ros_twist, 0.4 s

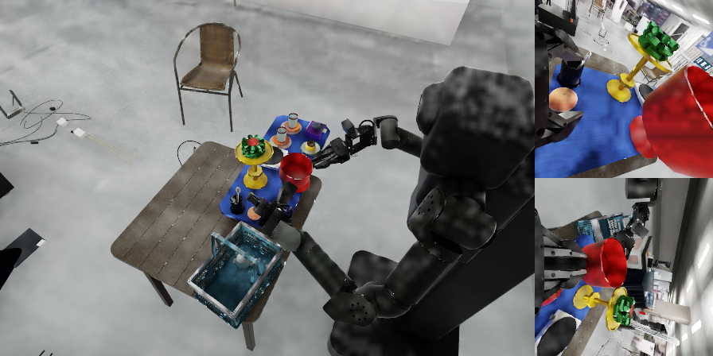R 390 -97 313, 67 67 -31, 72 -69 8, 21. L 544 95 226, 57 -62 -55, -77 -17 -61, 82. Camera 228 750 1192, 26 -60 -75, -92 -39 0

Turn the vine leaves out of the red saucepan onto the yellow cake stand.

right_twist: {linear: {x: 0.003, y: 0.029, z: -0.059}, angular: {x: 0.22, y: 0.36, z: -0.25}}
right_gripper: {position: 0.000}
left_twist: {linear: {x: -0.005, y: 0.022, z: -0.010}, angular: {x: -0.15, y: 0.26, z: 0.19}}
left_gripper: {position: 0.082}
